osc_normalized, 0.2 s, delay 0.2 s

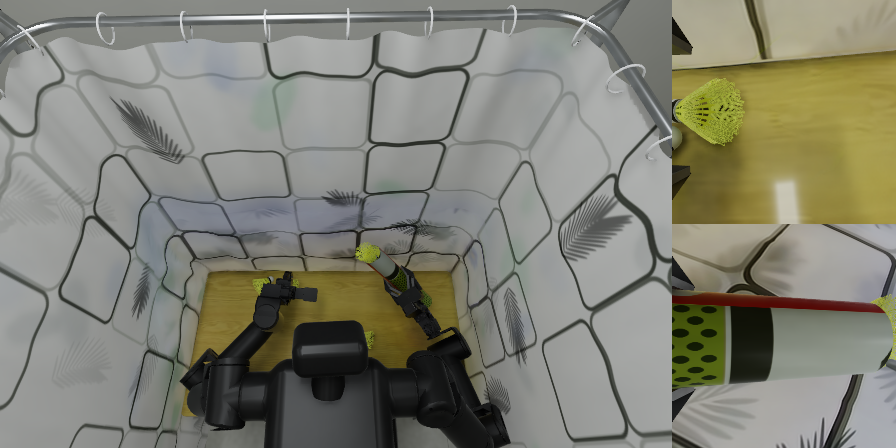R 419 -224 216, 88 48 6, 39 -78 49, 66. L 433 159 79, 45 -6 -89, -89 12 -45, 80. Camera -120 -19 1436, 52 0 -85, -2 -100 -1

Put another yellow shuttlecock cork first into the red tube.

[0.000, 0.000, 0.000, 0.000, 0.000, 0.000, 0.55, 0.063, -0.026, -0.136, 0.000, 0.000, 0.000, -0.49]
